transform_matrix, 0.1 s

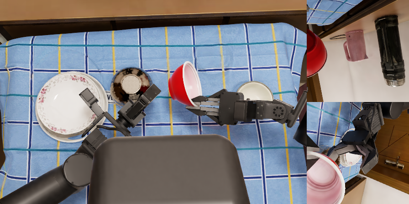R 302 -91 143, 17 91 -38, 96 -7 26, 6. L 350 -5 150, 71 -71 6, -15 -6 99, 105. Camera 102 12 1084, 22 0 -98, -1 -100 0
right matrix: -0.205 0.964 0.167 0.302 0.409 -0.070 0.910 -0.091 0.889 0.255 -0.380 0.143; gripper: 0.006
left matrix: 0.691 -0.152 0.706 0.350 0.706 -0.065 -0.705 -0.005 0.153 0.986 0.063 0.150; gripper: 0.105

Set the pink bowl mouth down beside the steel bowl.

right matrix: -0.134 0.965 0.223 0.311 0.301 -0.175 0.937 -0.084 0.944 0.193 -0.267 0.154; gripper: 0.000
left matrix: 0.719 -0.231 0.655 0.357 0.669 -0.024 -0.743 -0.018 0.187 0.973 0.137 0.158; gripper: 0.106
